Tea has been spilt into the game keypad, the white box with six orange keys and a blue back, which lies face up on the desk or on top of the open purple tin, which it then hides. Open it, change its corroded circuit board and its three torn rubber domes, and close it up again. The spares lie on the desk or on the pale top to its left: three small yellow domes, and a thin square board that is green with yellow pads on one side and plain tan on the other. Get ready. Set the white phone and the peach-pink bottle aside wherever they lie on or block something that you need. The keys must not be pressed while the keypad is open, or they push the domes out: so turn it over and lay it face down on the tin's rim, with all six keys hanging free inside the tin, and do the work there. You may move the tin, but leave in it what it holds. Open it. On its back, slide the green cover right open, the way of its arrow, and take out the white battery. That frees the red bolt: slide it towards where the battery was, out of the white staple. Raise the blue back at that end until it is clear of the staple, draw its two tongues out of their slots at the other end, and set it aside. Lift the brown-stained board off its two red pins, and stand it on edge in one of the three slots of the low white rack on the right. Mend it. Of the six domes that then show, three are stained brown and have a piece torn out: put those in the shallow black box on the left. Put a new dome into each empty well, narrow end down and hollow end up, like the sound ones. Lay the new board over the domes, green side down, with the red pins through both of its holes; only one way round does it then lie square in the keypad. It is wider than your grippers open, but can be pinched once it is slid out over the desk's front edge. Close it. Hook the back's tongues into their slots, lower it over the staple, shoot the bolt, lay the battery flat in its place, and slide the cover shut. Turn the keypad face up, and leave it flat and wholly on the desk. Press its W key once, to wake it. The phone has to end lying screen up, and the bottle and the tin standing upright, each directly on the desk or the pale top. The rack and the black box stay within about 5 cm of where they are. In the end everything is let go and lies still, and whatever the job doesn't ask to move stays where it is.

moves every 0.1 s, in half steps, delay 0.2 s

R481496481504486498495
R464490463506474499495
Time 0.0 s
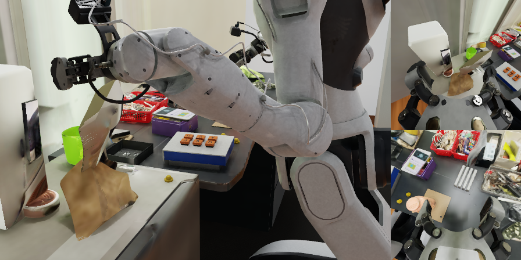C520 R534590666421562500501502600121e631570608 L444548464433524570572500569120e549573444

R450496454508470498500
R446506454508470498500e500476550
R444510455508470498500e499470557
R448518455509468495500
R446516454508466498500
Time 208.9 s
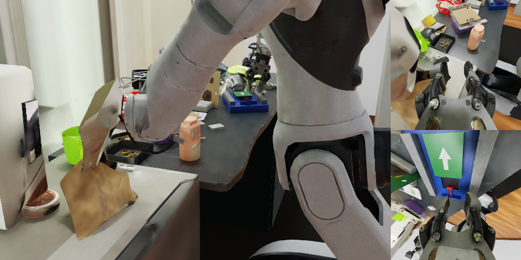C520 R561618679478597493597522511036e637530642 L476592502491541591600500510034e519506408

R519506519504498486500
R516508517504500486500
R512508514502500487500
R511506512503498489500
R508502511504500491500
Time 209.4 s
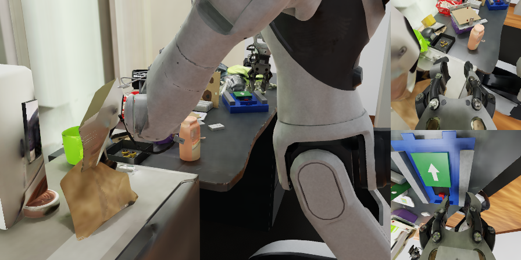C520 R565620684492600496599508511036e631524647 L476592502491541591600500510034e519506408

R508504511502500492500
R508504511502500492500
R507504512502500492500
R503502505
R502500504
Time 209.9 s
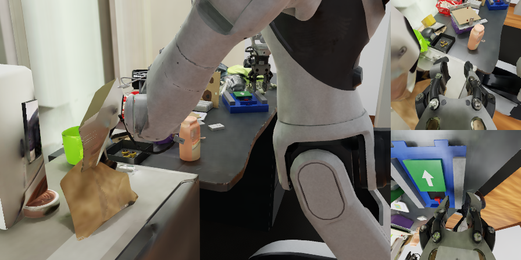C520 R567621687499600498599501511036e627521649 L476592502491541591600500510034e519506408

hold
hold
R501510502
R503518501
R504518503502498499500
R503510501
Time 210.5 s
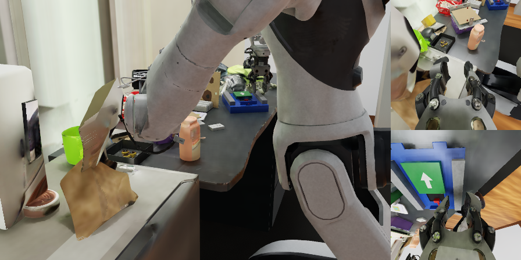C520 R567622687500600499599501511036e625520650 L476592502491541591600500510034e519506408

R502508499
R500512500
R501512502
R503510501
R503510501
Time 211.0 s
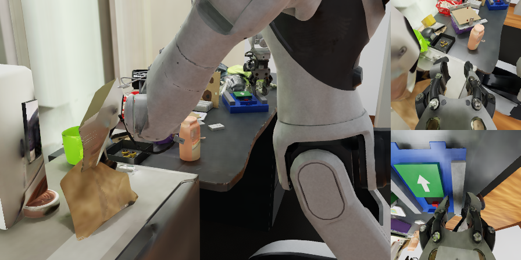C520 R567625687500600499599501512036e623519651 L476592502491541591600500510034e519506408

R502508499
R503504501499500498464
R502502499499500498464
R501502502500498500478
R500502500500500500479
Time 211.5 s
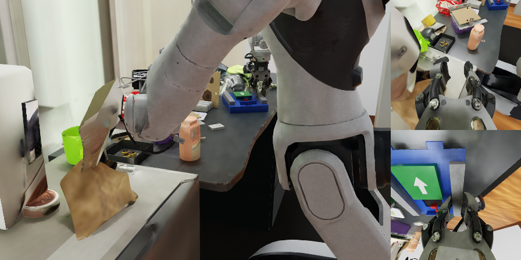C520 R568627687500600499599500512023e621517652 L476592502491541591600500510034e519506408

R502502499500500500479
hold
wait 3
R503480501
R503460501
R493458492491496516490
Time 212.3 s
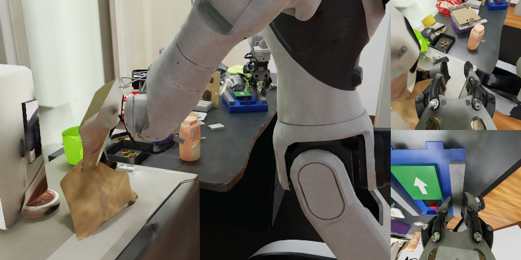C520 R569626687501600499599499512023e622518652 L476592502491541591600500510034e519506408

R498464488481490528490
R519464476477490528490
R528458471477490528490
R522446447478488530490
R518438429479488529490
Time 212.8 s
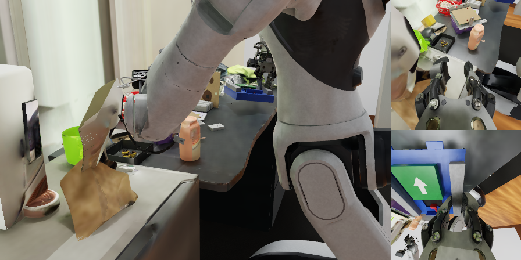C520 R572617683486598484596517520023e635526644 L476592502491541591600500510034e519506408

R499446428486488521490e545488462
R485460438493490513490e526474481
R481468440493488508490
R475474441494492506490
R463474440496492505490
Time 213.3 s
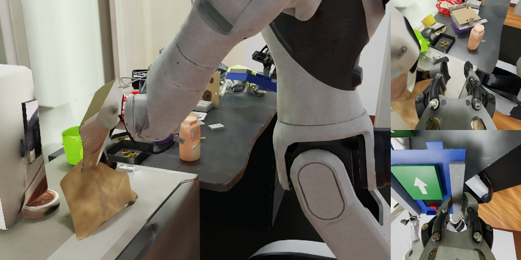C520 R572604665470590468589538526023e647526634 L476592502491541591600500510034e519506408

R460474442497490506490e500478504
R455480447497492504490e495474512
R457486446499492498490
R453484446500492500490
R446486447500492500490
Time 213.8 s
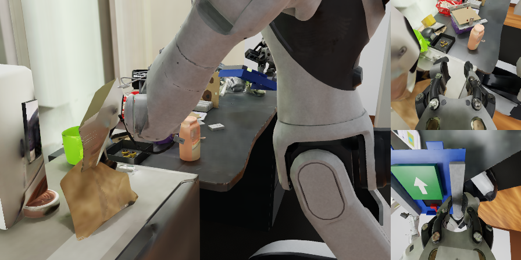C520 R563600651471589464586541530023e646523635 L476592502491541591600500510034e519506408

R443488449501492497490
R446488450503492496490e463484536
R445488453503494496490e456480540
R445492453502494495490
R446494454502492495490
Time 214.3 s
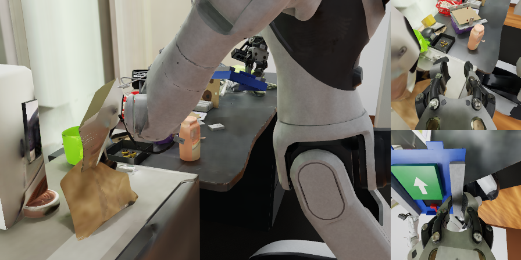C520 R550597640474590464586538534023e640521641 L476592502491541591600500510034e519506408

R441494454503492494490
R440494455503494494490
R442494456503494494490
R441498459504494491490
R438498461506494490490
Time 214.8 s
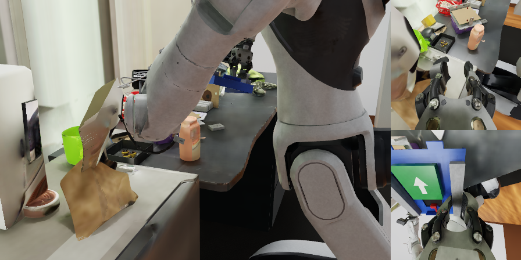C520 R536596629482592466587531538023e623517651 L476592502491541591600500510034e519506408

R442500463506496490490
R442502463506496490490
R437502464506496490490
R439500467506496490490
R438502470508498489490
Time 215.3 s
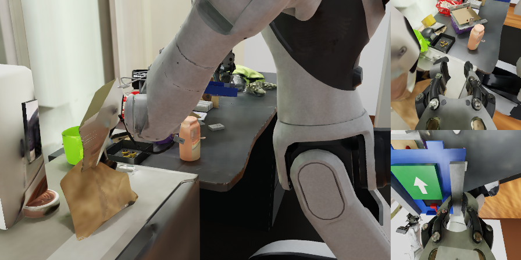C520 R521597619491595470589521541023e598510656 L476592502491541591600500510034e519506408

R437504468508498489490
R441504471508498489490
R461502482506498494490e430468472
R469504489504498495490
R469504489505500493490
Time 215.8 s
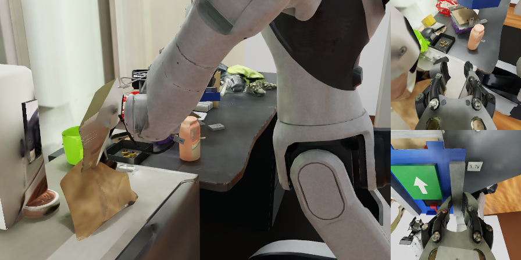C520 R507598611501597475590510543023e572501652 L476592502491541591600500510034e519506408

R469504485503500494490
R474504485503500496490e451472468
R480502488503500496490e457466466
R485500497
R485500497502500499490
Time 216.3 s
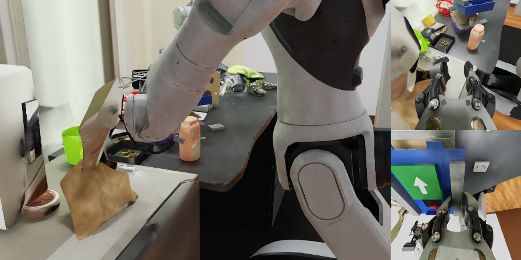C520 R500600607507597478590503544023e559496644 L476592502491541591600500510034e519506408

R485500494501500497490e470478471
R486500491e465472464
R486498499504500498490
R490500499
R494500497
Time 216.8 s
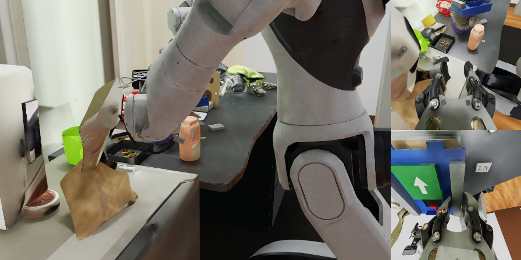C520 R497600606509597479590501544023e553492639 L476592502491541591600500510034e519506408

R498500496e490488485
R498498496e490486485
R497496499
R496496497
hold
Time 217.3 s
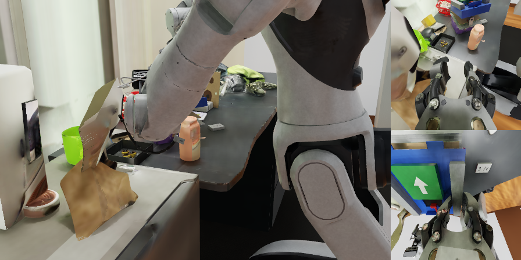C520 R496600606509598480590500544023e550490636 L476592502491541591600500510034e519506408

hold
hold
hold
hold
hold
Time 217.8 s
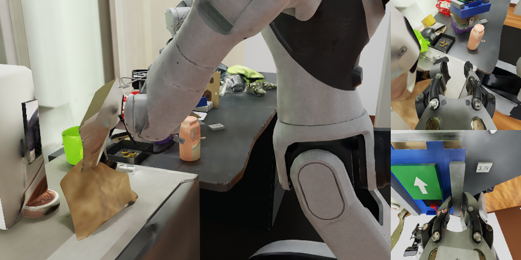C520 R496600606509598480590500544023e550490636 L476592502491541591600500510034e519506408

hold
R499506498
R499510498499498498490
R502524499e479496477
R502530499e474494473
R505528504
R503522505
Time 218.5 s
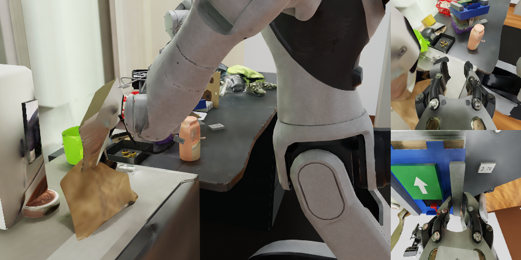C520 R496604605510597479590501544023e547490633 L476592502491541591600500510034e519506408

R505518504
R504514507e485492481
R501510511e485488476
R499504519
R496502518
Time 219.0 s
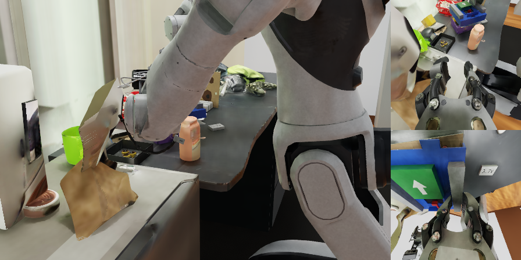C520 R495607606510597479589500545023e545490630 L476592502491541591600500510034e519506408

R496502509
R498502505e490492485
R498502508e488492482
R499500510
R499500507
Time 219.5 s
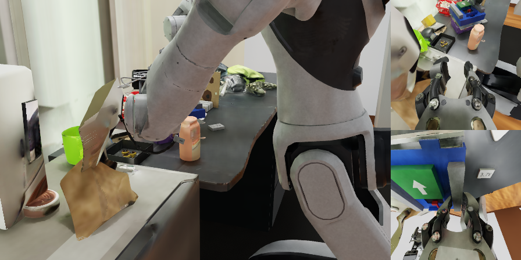C520 R495607608510597479590500544023e543489628 L476592502491541591600500510034e519506408

hold
hold
R500490500
R502480499
R503474494497500499490
R507474492494500497490
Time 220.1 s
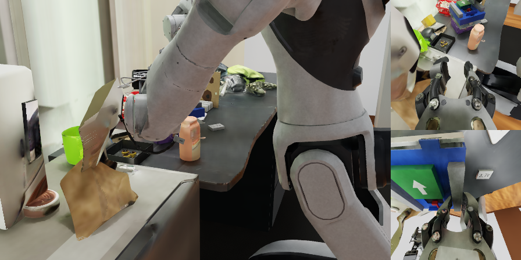C520 R494605609510597480590500545023e543487627 L476592502491541591600500510034e519506408

R506482490488498495490e498492492
R506488490485498492490e493502490
R506492494485498492490
R505496493485498492490
R504500495491500496490
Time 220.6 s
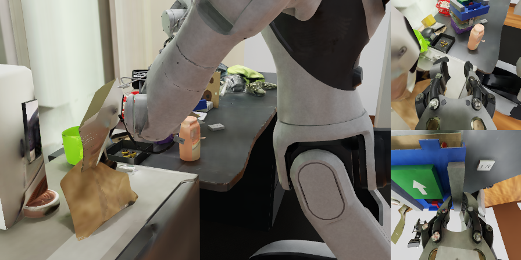C520 R496600606515594470589501546023e543485626 L476592502491541591600500510034e519506408

hold
hold
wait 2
R500504504499498498490
R499506507501498497490
R498510508
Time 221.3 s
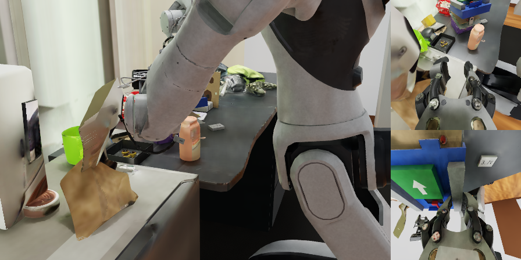C520 R496600606518592465589501546023e543488627 L476592502491541591600500510034e519506408

R497512504
R499512503
R499512503
R497512504e489504488
R497514504e489506488
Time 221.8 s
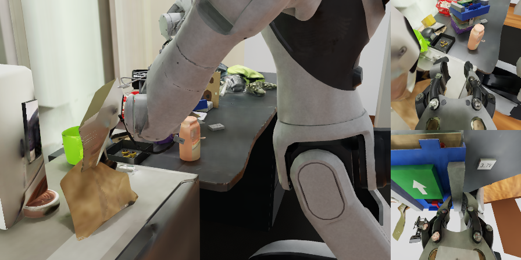C520 R496603607518592465589500546023e541490626 L476592502491541591600500510034e519506408

R500514504
R501510502
R499508503
R496506505
R497504504
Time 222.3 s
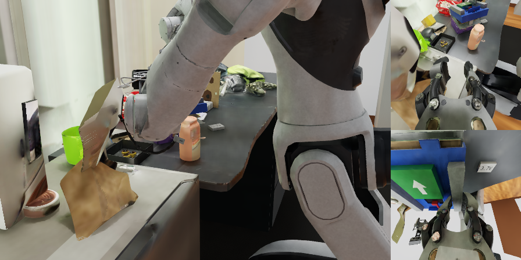C520 R496605608518592465589500547023e540491625 L476592502491541591600500510034e519506408

hold
hold
hold
R497500504
R493500508
R495502507
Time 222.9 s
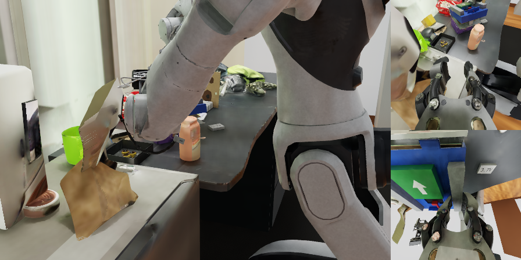C520 R495606608518592466588500547023e539492625 L476592502491541591600500510034e519506408

R496502509
R496500509
R495500507
hold
hold
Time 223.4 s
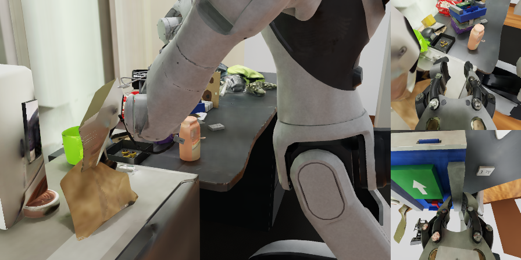C520 R494606610518592466588500547023e539493625 L476592502491541591600500510034e519506408

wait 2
R502504499505500502490
R502508499510500506490
R503508496510500506490
R503508496510500506490
R503508496510500506490
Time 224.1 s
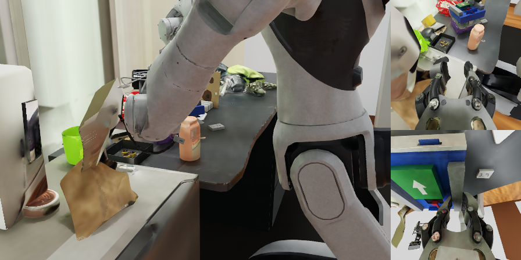C520 R494608611516594470589500547022e539492625 L476592502491541591600500510034e519506408

R503508496509500504490
R503506496509500504490
R503508496509500504490
R503508496507500505490
R501508497507500505490
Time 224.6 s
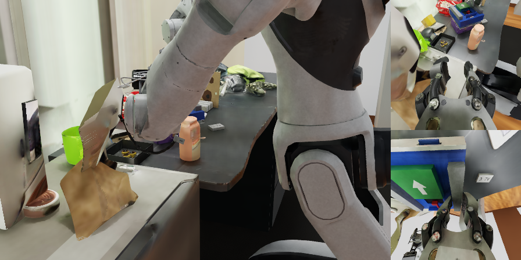C520 R494610610511597479589500546022e540490624 L476592502491541591600500510034e519506408

R501504497504498503515
R501502497502498499515
R504500498500500500512
hold
hold
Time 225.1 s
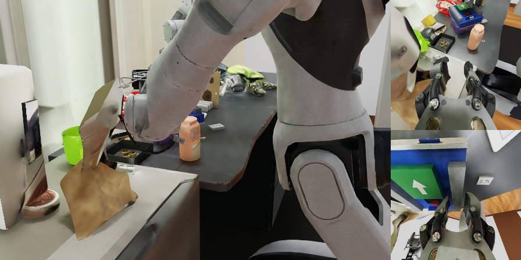C520 R494611610508598483588501547036e540489623 L476592502491541591600500510034e519506408

hold
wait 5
R500486500
R500470500
R481464478508500502495
R468470458513498507495
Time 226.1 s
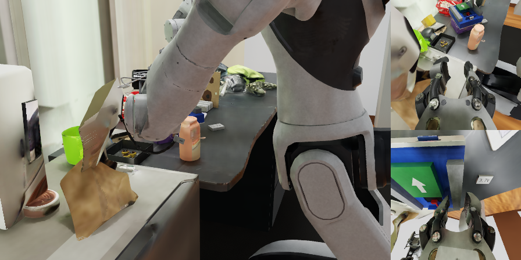C520 R494609610508598483588501547036e540487623 L476592502491541591600500510034e519506408

R468474449513496507500
R482484471508498502500
R484498475506496503500
R484508479506498503500
R487510475506498503500
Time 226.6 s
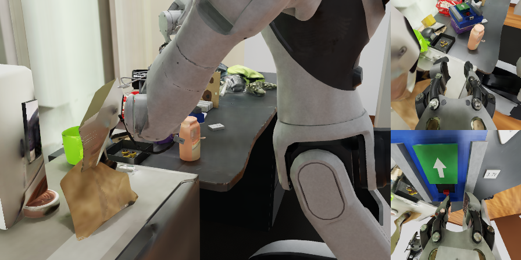C520 R488603602504600492588500547032e539482617 L476592502491541591600500510034e519506408

R488510482506500503500
R490508482
R493508488503498501500e488500474
R493506490e490498473
R494504494505500502500
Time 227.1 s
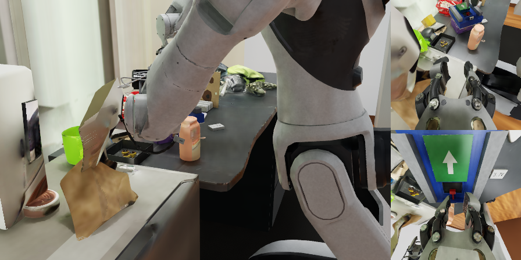C520 R485605596502600496588500548032e536483612 L476592502491541591600500510034e519506408

R490504494
R493504490503498501500
R496504493
R499502498
hold
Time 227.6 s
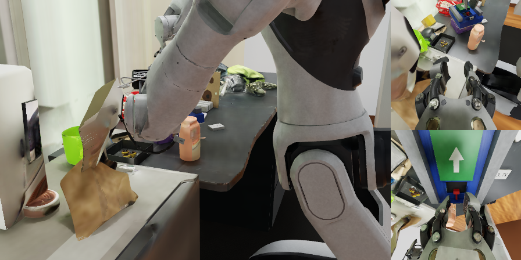C520 R484606595501600499588500548032e534484608 L476592502491541591600500510034e519506408

hold
R499508503
R497514504
R499512503501502502500
R498510501
R501512502
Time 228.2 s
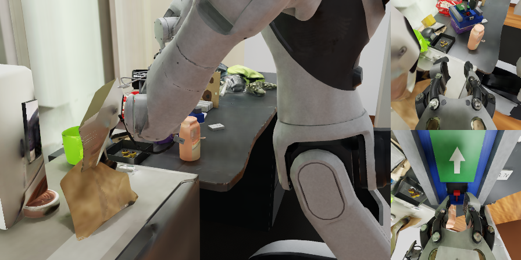C520 R483607595500600499588500548032e533485608 L476592502491541591600500510034e519506408

R501514502
R501512502
R500510500
R498508501
R499506503502498499495
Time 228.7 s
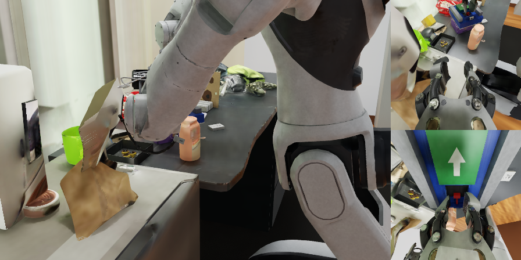C520 R483610595500600499588500547032e533486608 L476592502491541591600500510034e519506408

R499502503500498500495e497500490
R500500500500500500490
R499500503502500499490
R501500502500500500490
R500500500500500500491
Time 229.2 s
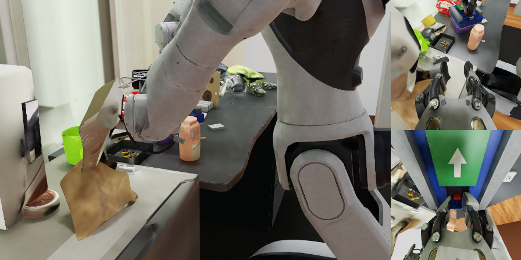C520 R483611595500600499588500548022e532487607 L476592502491541591600500510034e519506408

R502500499500500500492
R500500500500500500493
R500500500500500500495
R500500500500500500495
R500500500500500500505
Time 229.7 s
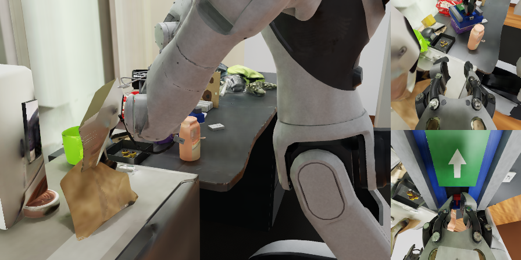C520 R483611595500600500588500548015e532487607 L476592502491541591600500510034e519506408

hold
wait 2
R501500497
R503502496
R504502491
R507502487
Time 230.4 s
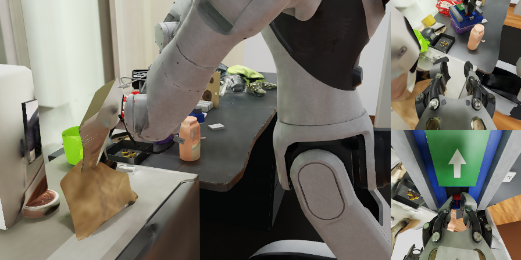C520 R483611595500600500588500548015e532487607 L476592502491541591600500510034e519506408

R507500487
R507500487
R507502487
R505502488
R504502491
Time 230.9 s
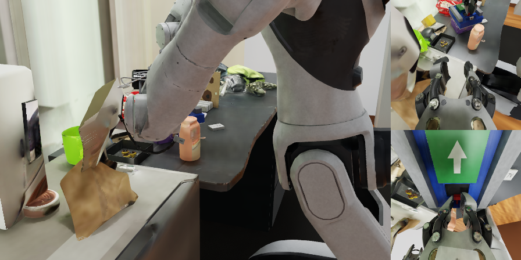C520 R484611593500600500588500548015e532486606 L476592502491541591600500510034e519506408

R505502493
R503502494500500500514
R502500495500500500514
R502500495499500498509
R503502496
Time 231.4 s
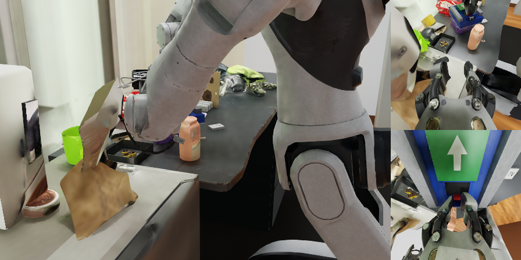C520 R485611592500600500588500548023e532486605 L476592502491541591600500510034e519506408

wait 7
R503496501
R503492501
R501496502
R499502503
R497502504501500502495
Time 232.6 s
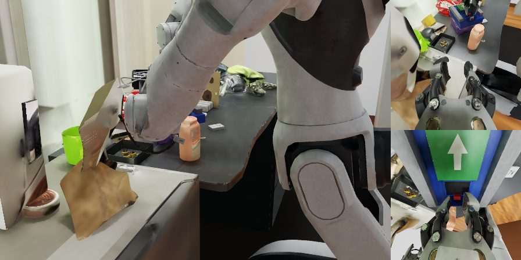C520 R485611591501600500588499548028e532486605 L476592502491541591600500510034e519506408

R497500504501500502495
R500500504500500500490
R500500504500500500490
R499500503500502500490
R499498503500502500492
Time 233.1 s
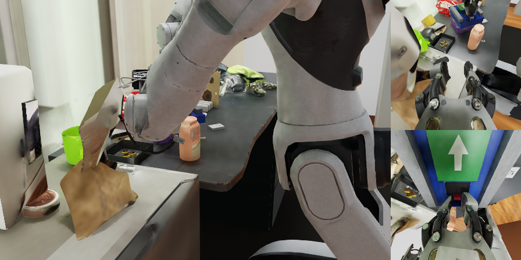C520 R485611591501600500588500548019e532486605 L476592502491541591600500510034e519506408

R499498503500500500493
R499500503500500500495
R499500503500500500495
R499500503500500500505
hold
